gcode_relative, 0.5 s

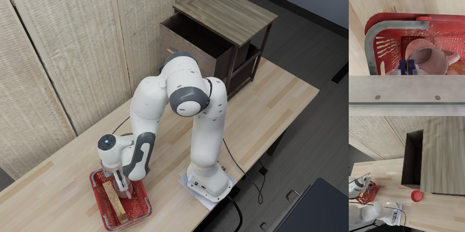R 231 304 105, 0 -1 -100, -94 33 0, 5. Camera -330 514 1315, 42 -41 -81, -70 -71 0

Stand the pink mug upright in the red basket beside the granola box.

G91 G1 X0.0 Y-0.4 Z-0.1 A0.0 B0.0 C0.0 S0.0
